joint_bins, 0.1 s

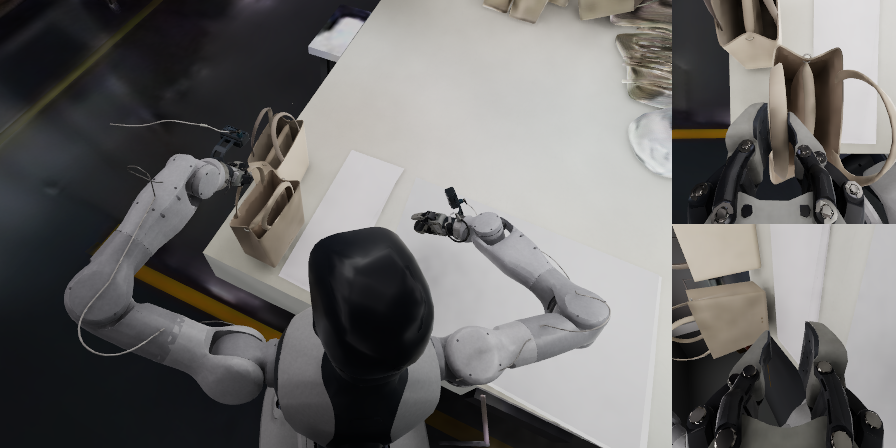R joints 2 -12 -24 -100 67 7 31, 474 -236 162, 49 71 -50, -25 -44 -86, 25. L joints 124 33 -127 -99 -30 -3 -45, 523 270 380, 57 -31 -76, -45 -89 2, 15. Camera -144 36 1285, 48 -1 -88, -4 -100 -1

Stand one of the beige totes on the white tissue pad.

128 128 128 128 128 128 128 52 129 135 122 119 121 142 132 0
